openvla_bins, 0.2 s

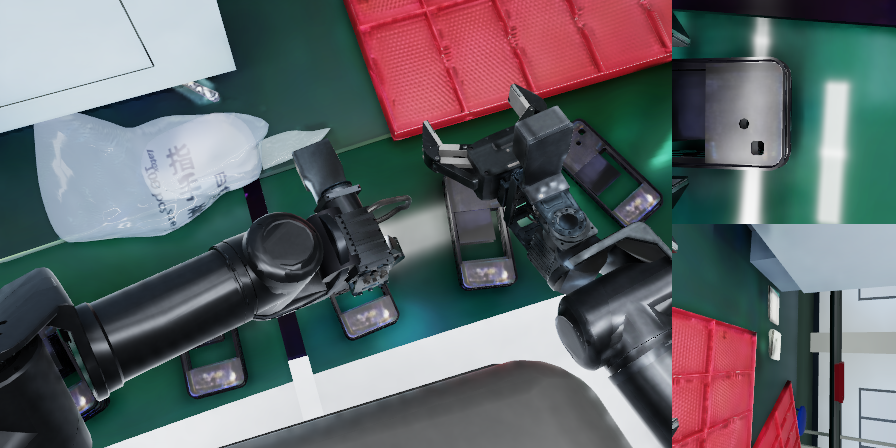R 149 -145 820, -39 -78 48, 91 -39 11, 107. L 19 67 901, 0 28 96, 93 -36 11, 92. Camera 907, 0 -28 -96

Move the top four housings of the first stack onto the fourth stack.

128 128 128 128 128 128 255 120 126 113 128 129 128 220
